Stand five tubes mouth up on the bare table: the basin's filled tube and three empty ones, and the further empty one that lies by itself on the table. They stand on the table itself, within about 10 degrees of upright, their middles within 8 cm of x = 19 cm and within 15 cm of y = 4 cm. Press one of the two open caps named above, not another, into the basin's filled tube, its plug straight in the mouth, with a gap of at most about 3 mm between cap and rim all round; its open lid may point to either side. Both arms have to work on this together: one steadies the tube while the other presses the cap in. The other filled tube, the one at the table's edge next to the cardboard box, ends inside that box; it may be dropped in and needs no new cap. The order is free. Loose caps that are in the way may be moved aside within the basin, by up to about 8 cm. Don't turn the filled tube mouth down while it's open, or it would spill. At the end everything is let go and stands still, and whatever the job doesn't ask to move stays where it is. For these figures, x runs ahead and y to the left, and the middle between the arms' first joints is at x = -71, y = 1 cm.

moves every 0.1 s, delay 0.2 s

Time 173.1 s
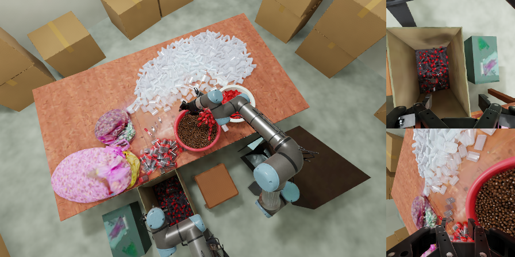C573 R482775361439579504575559471045 L444788208480598493407479468088

hold
R502502501501500500500
R510507503504498499500
R522514506509496498500
R538522509515493496500
R555530511521490494500
R571537511526487492500
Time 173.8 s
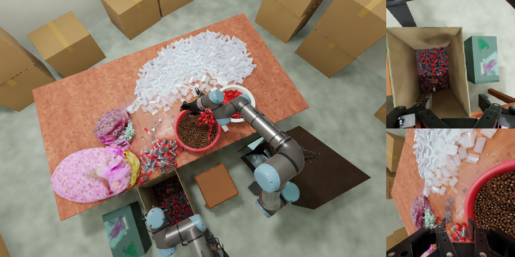C573 R484776361439579506576560474045 L444788208480598493407479468088

R585543509530485490500
R597547504533483487500
R606550497535482484500
R612551488536481481500
R615550480535481479500
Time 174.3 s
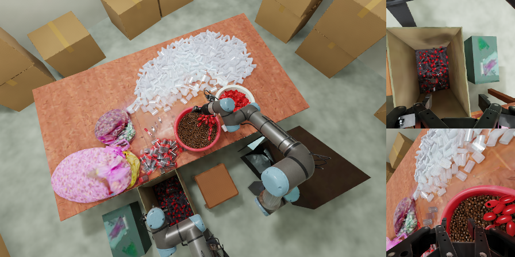C573 R506787364445581520583556501045 L444788208480598493407479468088

R615547472534481477500
R612544465531482476500
R605540460528483476500
R594535458525485477500
R581529459521487479500
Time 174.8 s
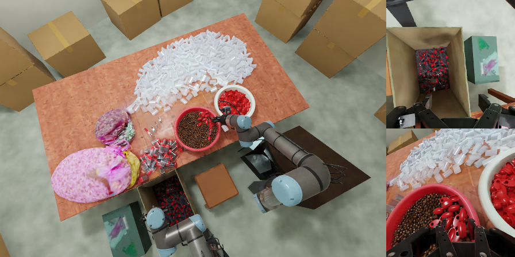C573 R540802358456581540589531534045 L444788208480598493407479468088

R566522464516490482500
R548516472512492487500
R531510481507495491500
R517506489504497495500
R509503494502499497500
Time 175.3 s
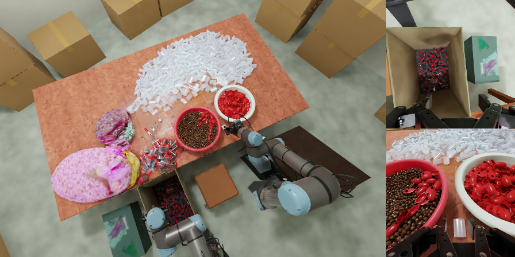C573 R564810346467579552587503550045 L444788208480598493407479468088

R504502497
R502501499
hold
hold
hold
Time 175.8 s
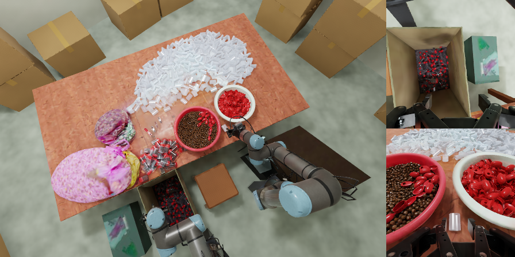C573 R566811345469579553586500551045 L444788208480598493407479468088

hold
R499506501
R498512502
R498518503
R497522504
R497523504
R497524504
R497524504
